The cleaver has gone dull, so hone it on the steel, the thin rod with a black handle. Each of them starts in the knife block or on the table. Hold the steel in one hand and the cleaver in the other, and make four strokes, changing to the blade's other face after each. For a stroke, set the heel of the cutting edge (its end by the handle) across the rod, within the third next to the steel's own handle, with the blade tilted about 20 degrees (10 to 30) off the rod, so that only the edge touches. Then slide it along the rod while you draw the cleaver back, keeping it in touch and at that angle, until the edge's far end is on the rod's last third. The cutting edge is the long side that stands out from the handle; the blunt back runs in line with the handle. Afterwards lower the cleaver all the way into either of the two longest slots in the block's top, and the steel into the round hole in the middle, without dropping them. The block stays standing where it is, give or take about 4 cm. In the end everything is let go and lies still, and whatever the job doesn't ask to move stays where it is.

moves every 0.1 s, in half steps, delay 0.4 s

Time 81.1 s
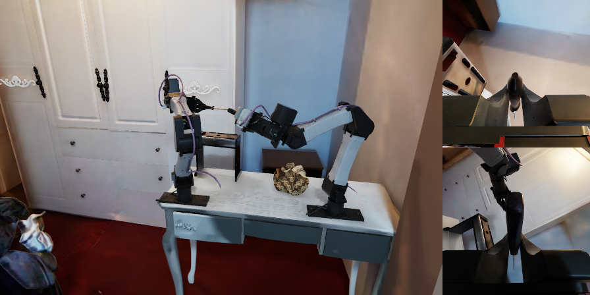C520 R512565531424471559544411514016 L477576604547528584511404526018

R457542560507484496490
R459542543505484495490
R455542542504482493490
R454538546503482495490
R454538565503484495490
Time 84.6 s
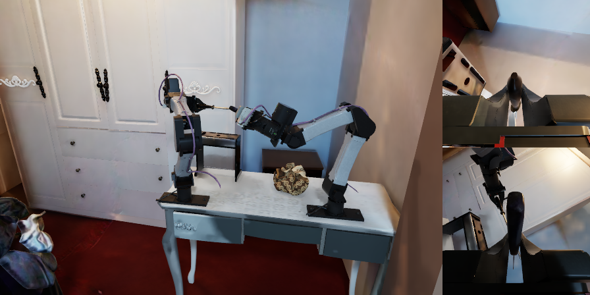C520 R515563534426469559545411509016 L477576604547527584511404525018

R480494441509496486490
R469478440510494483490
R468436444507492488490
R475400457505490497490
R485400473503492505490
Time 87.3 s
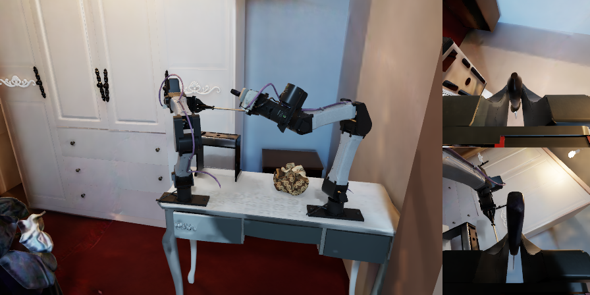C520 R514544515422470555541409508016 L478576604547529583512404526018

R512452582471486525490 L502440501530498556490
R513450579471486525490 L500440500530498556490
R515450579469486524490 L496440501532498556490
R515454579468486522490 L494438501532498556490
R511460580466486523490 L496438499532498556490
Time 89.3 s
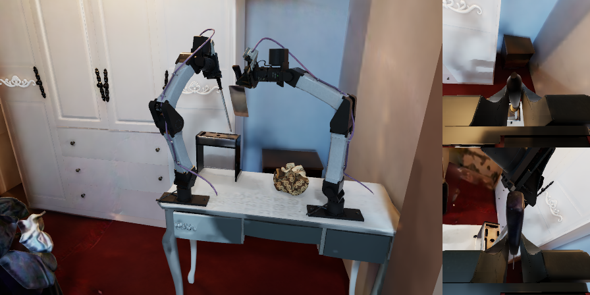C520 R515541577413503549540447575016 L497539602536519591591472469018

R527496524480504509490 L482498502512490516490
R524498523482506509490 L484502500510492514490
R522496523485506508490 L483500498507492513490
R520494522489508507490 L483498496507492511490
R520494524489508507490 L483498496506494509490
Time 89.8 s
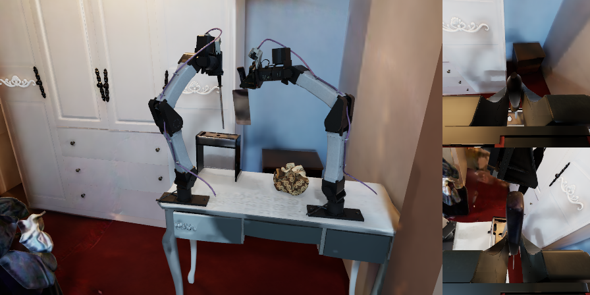C520 R520546584411512543538469587016 L499536603533512594595492468018

R522496523489510507490 L483502496508494506490
R525498527489510505490 L483504496508494506490
R522496523491510504490 L483502496506494507490
R517494521495510505490 L483496498506494507490
R514492517497510505490 L485492497506494507490
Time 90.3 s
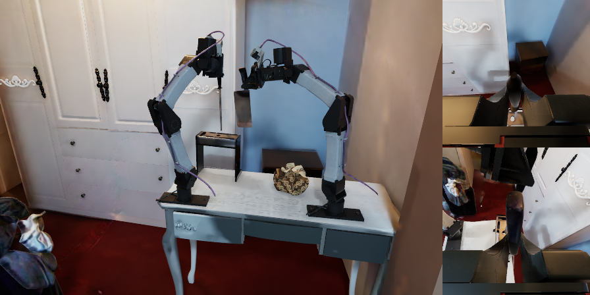C520 R522547586410514541537476590016 L499538604531512594595496469018

R514492517497510505490 L485492497506494507490
R514492517497512505490 L485490497506494507490
R514492517497512505490 L485490497505494505490
R514492517499512504490 L485492497503494505490
R512492514501510504490 L489492497
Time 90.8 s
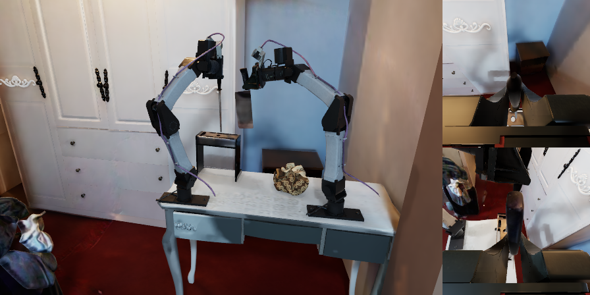C520 R523548587409515540536479591016 L499539604531512594595497469018

R508496508500508502490 L493494498
R507500502 L495494497
R504502499 L498494499
R503502497 L500494498
R503502497 L500494498
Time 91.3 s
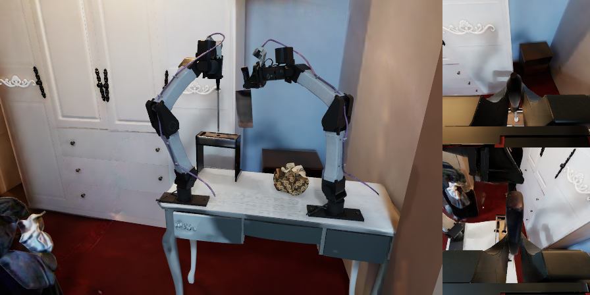C520 R524547589410513542540481590016 L498539603528511595596500471018

R503498495
R502494493
R503494495
R501494496
hold
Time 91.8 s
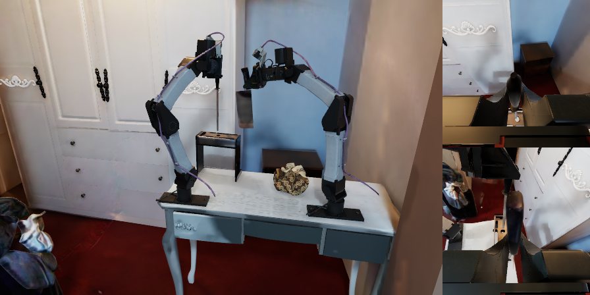C520 R524548590411514544541482589016 L497538603528510595596500472018

hold
hold
hold
hold
hold
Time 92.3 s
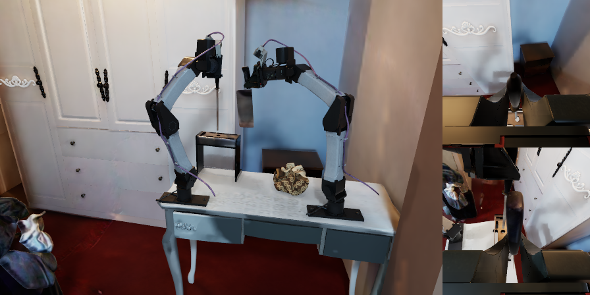C520 R525547589411513544542481589016 L497538603528510595596501472018

hold
L500506500
L500512500
L500522500
L502530500
L502534500
L502534501
L502526501
L502524501
L502524501
L502526500
L502528501
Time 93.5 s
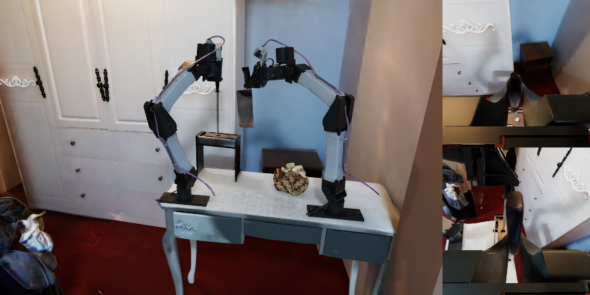C520 R525547589411513544542481589016 L497542603528510595596500472018

L502528501
L502526501
L502520501
L500514500
L500512500
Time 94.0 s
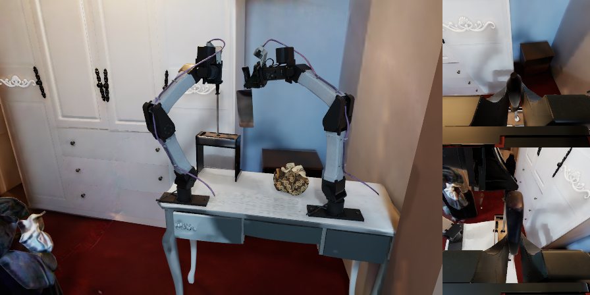C520 R525547589411513544542481589016 L497544603528510595596500472018

L500512500
L502512501
L502510501
L500506502
hold
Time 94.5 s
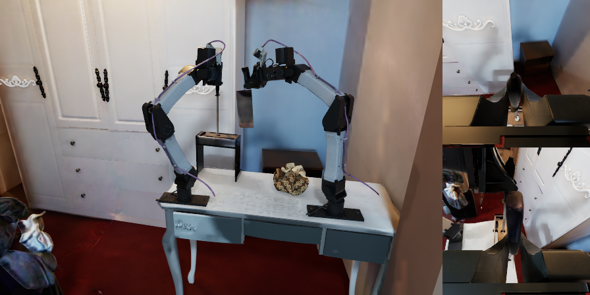C520 R525547589411514544542481589016 L497546603528510595596501472018

hold
hold
hold
hold
hold
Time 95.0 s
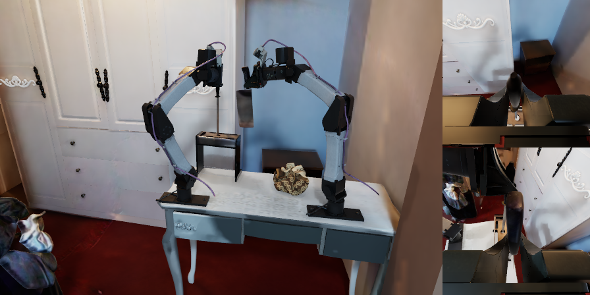C520 R525547589411513544542481589016 L497547603528511595596501472018

L500514502
L500526502
L500550502498500500490
L500564502
L500578502
L502584501
L502558501
L502560500
L502564501498500499490
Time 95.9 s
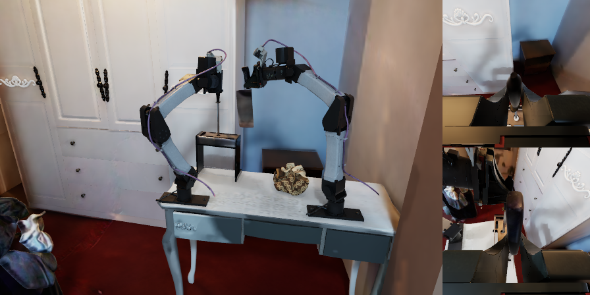C520 R525547589411513544542481589016 L498554604528510595596500472018

L500560498
L502564501
L502570501
L500564500
L500570498
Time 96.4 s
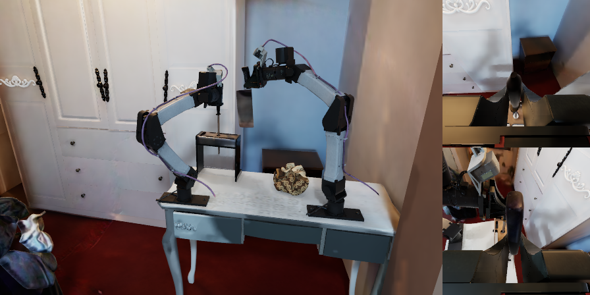C520 R525547589411513544542481589016 L498568604528510595596500472018

L502572500
L500554500
L500544500
L500534500
L500532500
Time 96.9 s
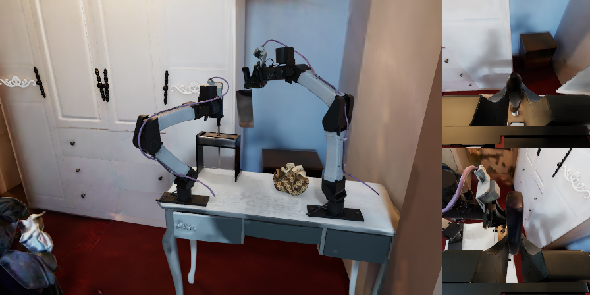C520 R525547589411513544542481589016 L498584604528511595596499472018

L500532500
L500518500
L500510500
L500510500499500502525
L500510500499500502525
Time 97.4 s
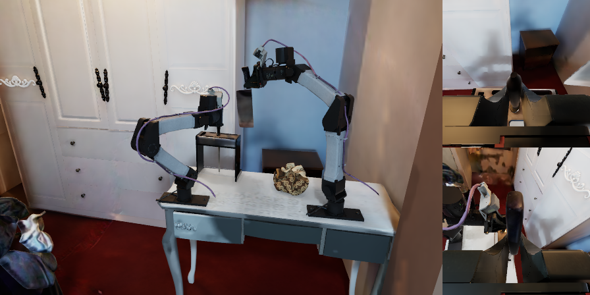C520 R525547589411513544542481589016 L498593604528511595596499472018

L500510500497500503520
L500512500
L500512502
L500510500
L500506500
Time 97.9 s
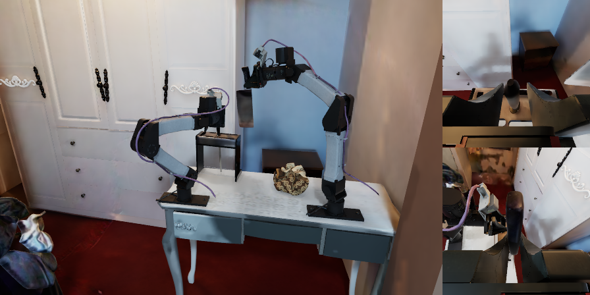C520 R525547589411513544542481589016 L498593604528510595596498472041

L495502487
L491498473
L488490458
L481480447
R495500497498498500490 L479460446
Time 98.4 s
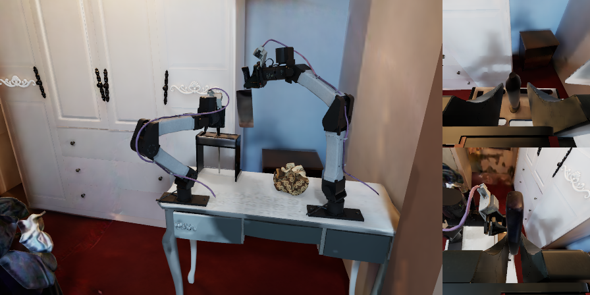C520 R525547589411513544542481589016 L498594604528511595596499472041

R490498492496496501490 L476438450503494497500
R473494484490492502490 L464418463505490497500
R457492477485490506490 L451404475509486496500
R435494462476484510490 L433430487508482498500
R422496449470482511490 L422456494507482502500
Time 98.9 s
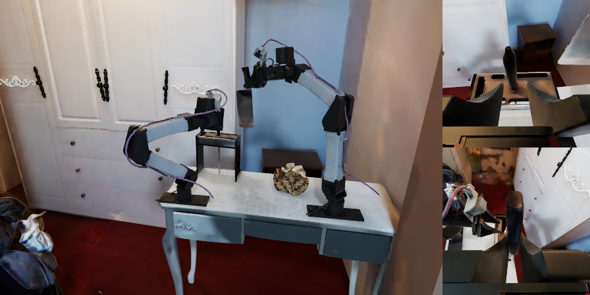C520 R525547589411513544542481589016 L496595594531514594595501468041

R443500460475486508490 L442472498507488502500
R444502472480488509490 L448476498507492504500
R444500483483492508490 L452486495506496507500
R454500487487492507490 L464486494506498507500
R462510503495496505490 L477492497504500507500
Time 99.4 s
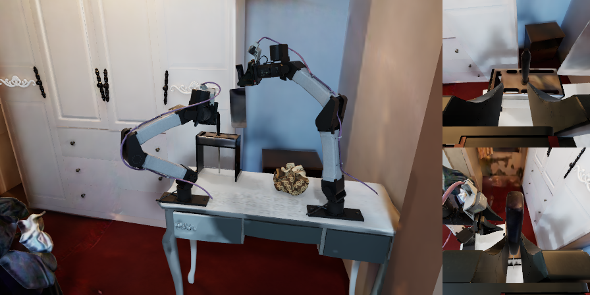C520 R516544584408514537536491593016 L486587588524516596597505475041

R472514519499500504490 L484502502498500511500
R473514525503502505490 L481506505499498513500
R475528525 L484502504500500510500
R480542521497500497490 L488502503500500508500
R484550518495500495490 L492504502500502508500
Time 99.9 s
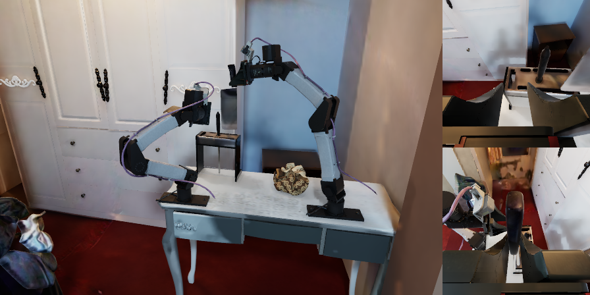C520 R508544583406512533533499594016 L479586588519514597598507480041

R487550515497502495490 L494504501499502506500
R494542510 L494506501499500506500
R500522502 L494504499499500506500
R507512496 L494506499499500506500
R511504493 L492504500499500506500
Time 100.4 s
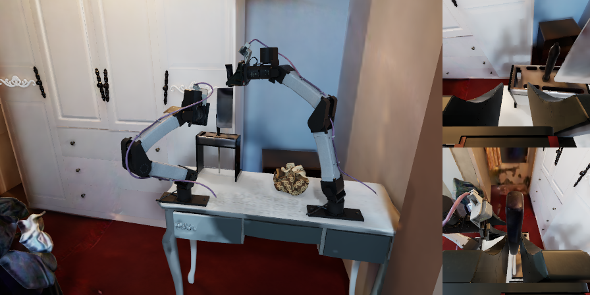C520 R504544586406507533533496594016 L476587589516517597598511483041

R512502491 L494504501
R514494488 L496502501
R516486488
R516482488505500505490 L496500499
R516482488 L496500499
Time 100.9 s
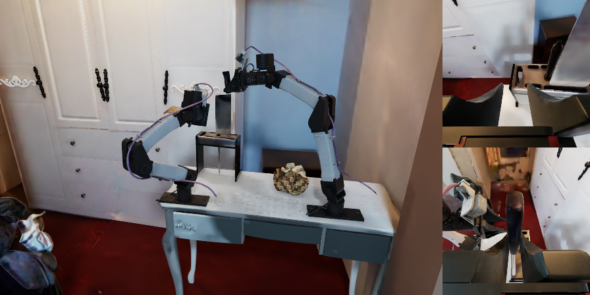C520 R502552589406511533533498594016 L475588589515518597598513483041

R515484486
R511486487
R506492492
hold
R499508502
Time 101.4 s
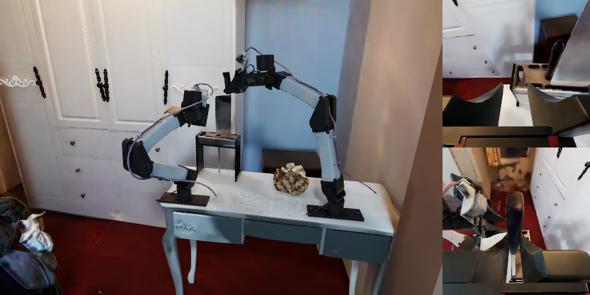C520 R503552588406510533533497594016 L475588589515518597597514482041

R497508503
R497504503
R499504502
R499504502
R497504503
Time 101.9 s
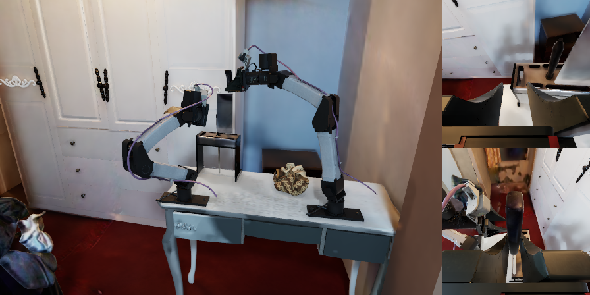C520 R504550587406508533533496594016 L474588589515518597597515482041

R497504503
R499504502
R499504502
R499510502
R499514504
R501522504497500497490
R504520499
R505514497
R507512496
R511504493
R512494491
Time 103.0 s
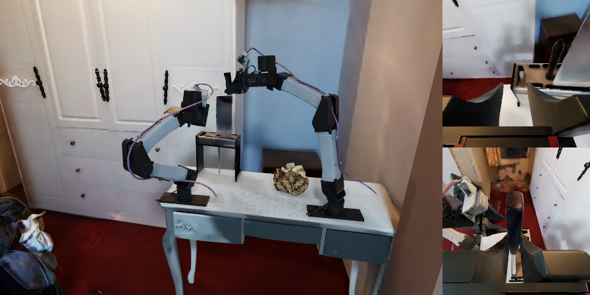C520 R503553587406509533533497594016 L474588589515518597597515482041

R514488488
R512490491
R510494491
R511494493
R511492493
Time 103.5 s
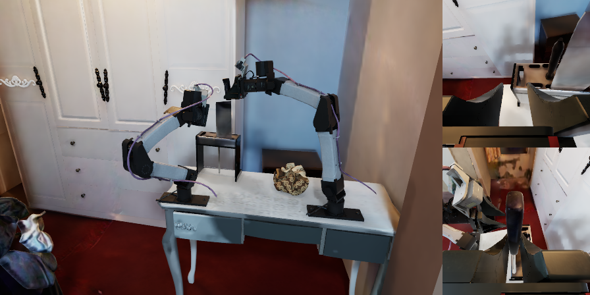C520 R502559588406511533533498594016 L474588589515518597597515482041

R510484491
R512480491
R512478491
R512478491
R509482494
